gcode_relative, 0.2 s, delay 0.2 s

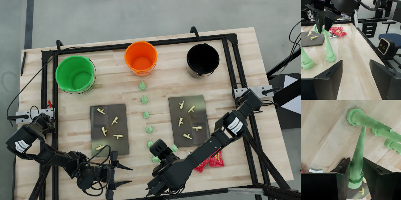R -186 -73 80, 35 2 -94, 75 60 29, 17. L -253 98 79, -18 -95 -27, -98 18 0, 40. Camera -194 -6 1035, 25 -2 -97, -11 -99 -1

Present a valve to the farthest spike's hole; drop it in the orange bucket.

T1 G91 G1 X-6.5 Y4.7 Z-1.3 A7.5 B0.8 C0.1 S0.0
T2 G91 G1 X0.0 Y0.0 Z0.0 A0.0 B0.0 C0.0 S40.0
